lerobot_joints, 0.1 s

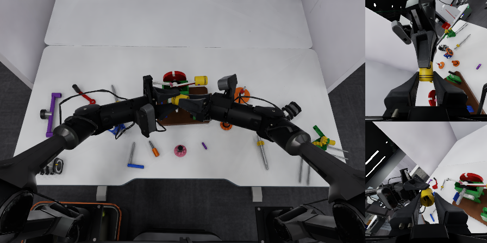R joints 25 86 -47 -74 -45 96, 301 -13 275, 36 91 -22, 63 -41 -66, 32. L joints -19 88 -46 70 -49 12, 309 17 267, 38 -90 -20, -50 -2 -86, 32. Camera -1 3 849, 39 -1 -92, 1 -100 2
{"right_j1.pos": 24.7, "right_j2.pos": 85.8, "right_j3.pos": -46.8, "right_j4.pos": -73.8, "right_j5.pos": -44.9, "right_j6.pos": 96.0, "right_grip.pos": 32, "left_j1.pos": -18.9, "left_j2.pos": 88.5, "left_j3.pos": -45.6, "left_j4.pos": 69.9, "left_j5.pos": -48.9, "left_j6.pos": 12.4, "left_grip.pos": 32}

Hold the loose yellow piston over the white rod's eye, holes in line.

{"right_j1.pos": 24.7, "right_j2.pos": 85.8, "right_j3.pos": -46.9, "right_j4.pos": -73.8, "right_j5.pos": -44.9, "right_j6.pos": 95.8, "right_grip.pos": 0, "left_j1.pos": -18.9, "left_j2.pos": 88.5, "left_j3.pos": -45.6, "left_j4.pos": 69.7, "left_j5.pos": -48.9, "left_j6.pos": 12.7, "left_grip.pos": 0}
